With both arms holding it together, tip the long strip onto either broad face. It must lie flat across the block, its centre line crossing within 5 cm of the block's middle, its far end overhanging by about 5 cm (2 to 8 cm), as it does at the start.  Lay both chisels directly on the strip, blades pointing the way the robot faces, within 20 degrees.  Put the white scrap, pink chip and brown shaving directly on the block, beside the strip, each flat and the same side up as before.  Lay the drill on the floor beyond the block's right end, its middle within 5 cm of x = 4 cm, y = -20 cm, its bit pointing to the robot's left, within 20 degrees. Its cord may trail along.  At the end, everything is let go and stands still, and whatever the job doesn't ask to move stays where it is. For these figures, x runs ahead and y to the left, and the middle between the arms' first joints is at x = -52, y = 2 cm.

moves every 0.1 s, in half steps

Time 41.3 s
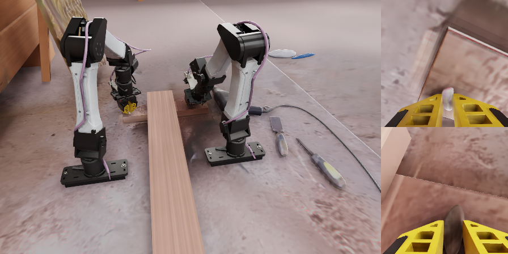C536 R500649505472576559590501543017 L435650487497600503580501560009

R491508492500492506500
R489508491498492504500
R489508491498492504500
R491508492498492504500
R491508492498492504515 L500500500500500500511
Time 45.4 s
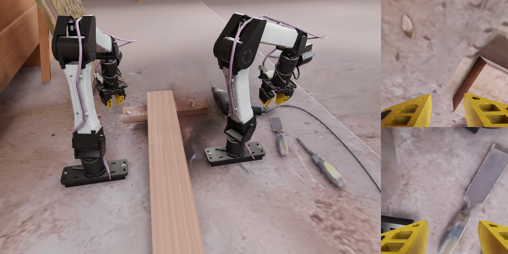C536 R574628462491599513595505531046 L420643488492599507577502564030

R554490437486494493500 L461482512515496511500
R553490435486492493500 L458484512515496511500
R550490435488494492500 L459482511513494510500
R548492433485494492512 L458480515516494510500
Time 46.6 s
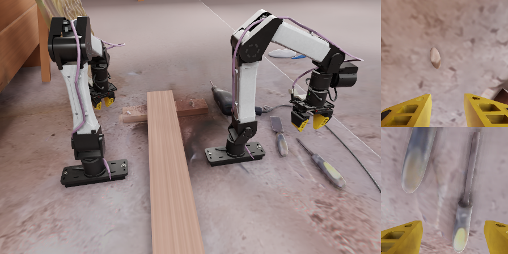C536 R596634430498599489596505527057 L408646490485598514574502567030

R537492451488494489500 L466478513513496510500
R532490460491494489500 L469476513512496508500
R529490466492496491500 L472476513512496508500
R527490464494498492500 L472478510512496508500
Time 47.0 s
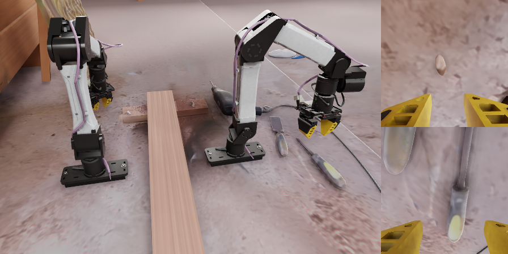C536 R600635424501599485596503528057 L406646490484598515573502568030

R524490467494498492500 L474478509512496508500
R522488474494498492500 L474480509512496508500
R519486476496498493500 L476478509512496508500
R516488479495498494500 L476476509512496508500
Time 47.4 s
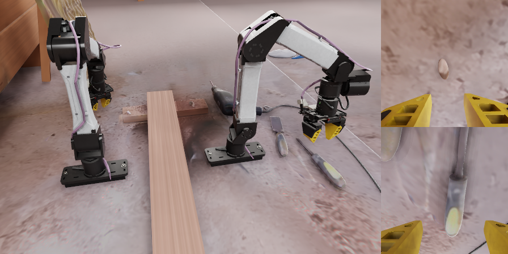C536 R603636420502598482596503528057 L405646490483597516573501568030

R516488479496500495500 L476476509512496508500
R517488480496500495500 L476474509511496509500
R514486483498500494500 L476474509509496508500
R513484487498500494500 L479474510509496508500
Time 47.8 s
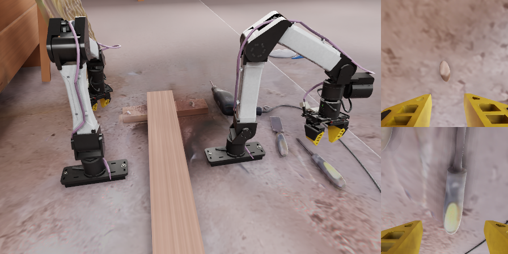C536 R604636417503598480596503527057 L404647490483597516573501568030

R509482492 L481474508511496507500
R506484495 L482474510511498507500
R506484495 L482474510511498507500
R506484495 L485478507508498506500
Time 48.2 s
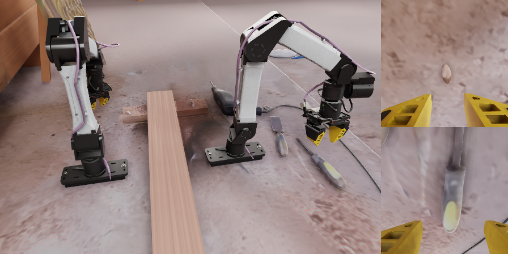C536 R605636417504598480596502528057 L402645491481596519573501569030

R505484496 L490486506505498503500
R500488497 L495496504
R497492500
R494494500
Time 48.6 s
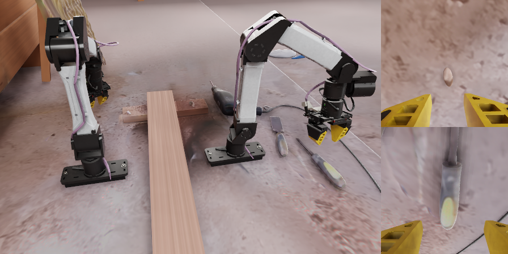C536 R605635417505598480596501528057 L401643491480596520572500569030

R496494501
R497494500
hold
hold
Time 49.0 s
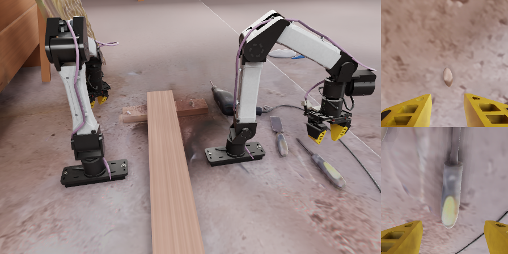C536 R605634417505598480596501528057 L401643491480596520572500569030

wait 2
R504518492500502500500 L500512503500496500500
R506534482500504500500 L498526504500492500500
R509560474500508500500 L498548504500488500500
R507580471501508502500 L497566500497484500500
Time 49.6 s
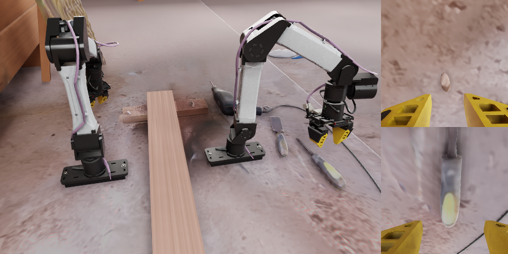C536 R606637413505598479597500524057 L401645493479595522570499571030

R506574479501504504500 L499566493494486500500
R508566485 L499556493494488500500
R512558493 L502542496497492500500
R505558493 L502540496
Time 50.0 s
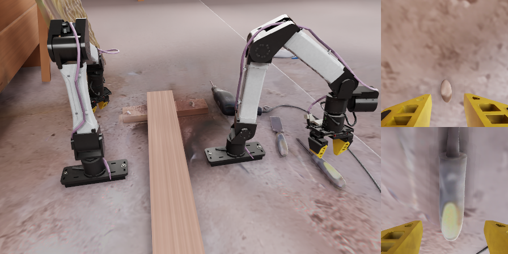C536 R607645411505598479597500523057 L400651493478595521567499574030

R500550497 L504538492
R500544497 L504536489494498500500
R502540499 L504534489
R496544498 L505534488494498500500
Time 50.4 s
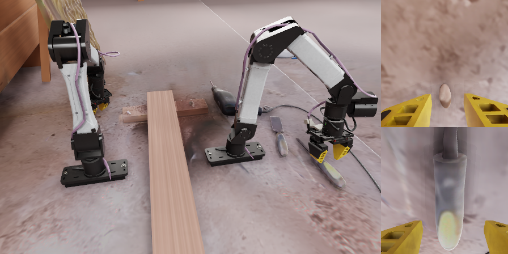C536 R608648410506598479597499523057 L400653494478595522567499574030

R494544500 L504536486494498500500
R492544499 L504536486493498501500
R494542500 L504536486493498501500
R493540501 L505532488493498501500
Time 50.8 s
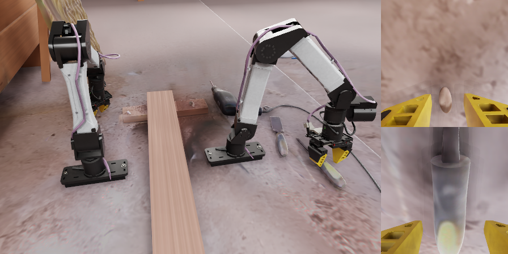C536 R608651409506598479597499523057 L400655494478595522567499574030

R493534501 L504530486493498498500
R491528502 L504526486493498498500
R490524503 L506526485493498498500
R488524505 L507526484492498499500
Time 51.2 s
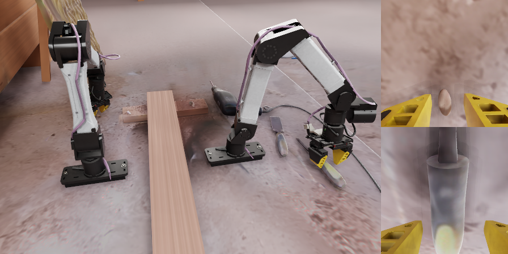C536 R608652409506598479597499523057 L400656494477595522567499574030

R488524505 L507526484492498499500
R490522503 L506522485493498498500
R494514502 L502512490
R498504501 L502508493
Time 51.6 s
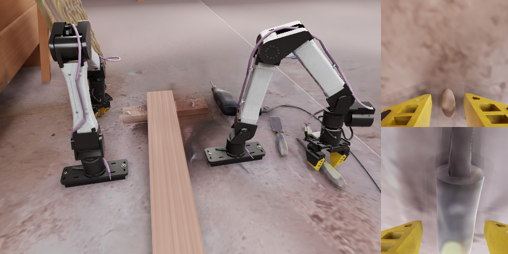C536 R607655409504598479597501523057 L400657493477595520566500575030

L502508493
L502508493
L502508493
R500500500500502500463 L502508493497500500484
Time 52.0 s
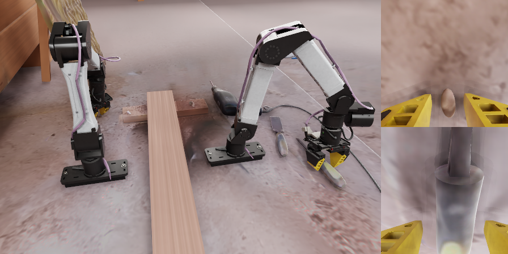C536 R607655409504598479597501523050 L400657493477595520566500575027

R500500500500502500463 L502508493497500500484
R500500500500502500478 L505508493496500498491
R498500501500500500488 L504508492
R498500501500500500488 L504508492
R498500501500502500488 L504508492
L504506492496500498494
